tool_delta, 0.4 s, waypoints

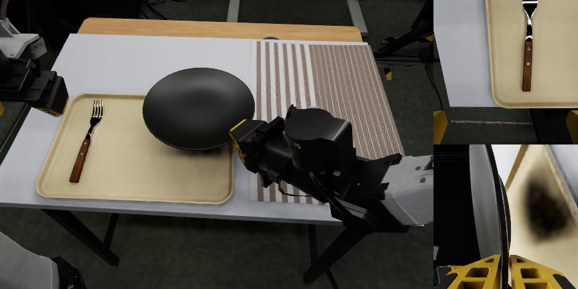R 25 445 321, -62 36 69, 25 93 -27, 6. L -323 389 340, 0 100 9, 100 1 -6, 93. Camera 546, -2 83 56, 100 2 0

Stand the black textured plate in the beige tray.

R428496540503489496494 L500500500500500500501
